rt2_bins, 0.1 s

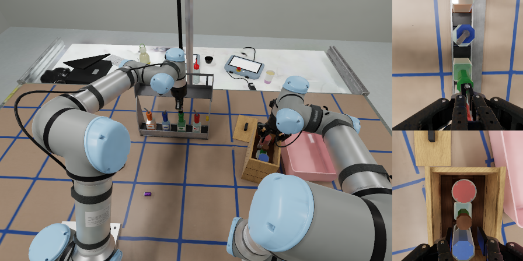R 438 -370 212, 0 2 -100, -26 -97 -2, 42. L 623 33 195, 0 -1 -100, 100 -2 0, 7. Camera -110 -63 949, 63 1 -78, 4 -100 1

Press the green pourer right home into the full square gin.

0 128 128 128 128 128 128 136 128 128 127 128 128 128 254
